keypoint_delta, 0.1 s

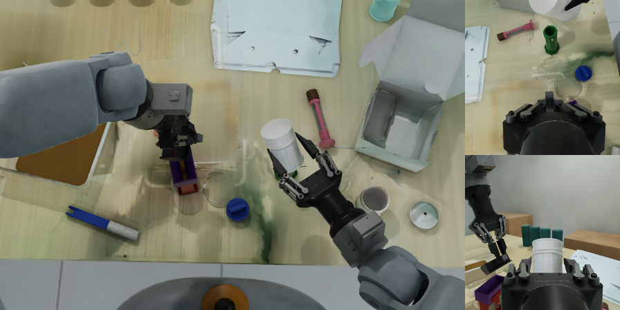R 92 1022 365, -54 17 82, 84 0 55, 57. L -74 1076 398, 33 94 7, -8 11 -99, 14. Camera 1251, 0 95 32, 100 0 0

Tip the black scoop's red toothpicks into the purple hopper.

R500500500534500522466500478 L518506497506496514498501486
